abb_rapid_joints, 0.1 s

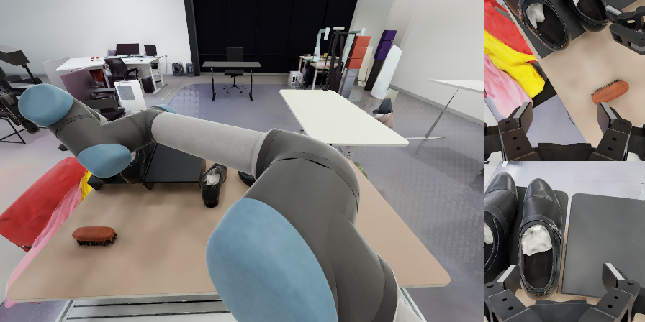R joints -125 -33 38 -126 -123 38, 531 369 243, 69 5 -72, 12 -99 4, 85. L joints -179 -101 100 -98 -91 32, 443 542 359, 15 -1 -99, -51 -86 -6, 66. Camera -21 10 573, 81 -3 -59, -3 -100 1
T_ROB_R: MoveAbsJ [-124.6,-33.3,37.7,-125.8,-122.8,38.2], vmax, fine, tool0;
T_ROB_R: g_MoveTo 84.9;
T_ROB_L: MoveAbsJ [-179.0,-101.3,100.4,-97.6,-91.0,31.9], vmax, fine, tool0;
T_ROB_L: g_MoveTo 66.0;

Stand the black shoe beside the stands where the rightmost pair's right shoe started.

T_ROB_R: MoveAbsJ [-126.9,-35.5,41.9,-124.5,-119.2,38.0], vmax, fine, tool0;
T_ROB_R: g_MoveTo 85.0;
